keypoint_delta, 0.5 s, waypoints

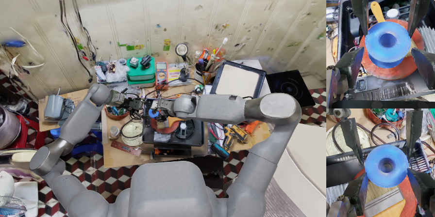R -25 1096 492, -42 86 29, 20 -23 95, 52. L -52 1103 499, 78 63 -1, -20 23 -95, 61. Camera 1322, 1 90 43, 100 -1 0

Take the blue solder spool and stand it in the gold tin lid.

R500500500498503488503497512 L499500501504496519495507479
